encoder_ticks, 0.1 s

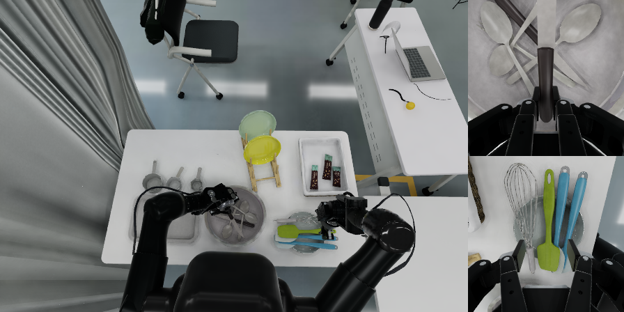R joints 107 -39 -67 94 -126 4 27, 289 -341 158, 0 0 -100, -100 -4 0, 59. L joints -89 -2 29 -66 -19 3 40, 360 42 93, 8 -7 -99, -52 85 -10, 17. Camera 75 -9 1268, 41 2 -91, 4 -100 -1
3271,1608,1288,3113,614,2098,2356,59,1033,2020,2373,1298,1830,2087,2500,17

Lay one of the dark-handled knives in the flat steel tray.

3271,1608,1288,3113,614,2098,2356,60,1005,2026,2385,1282,1806,2088,2494,0
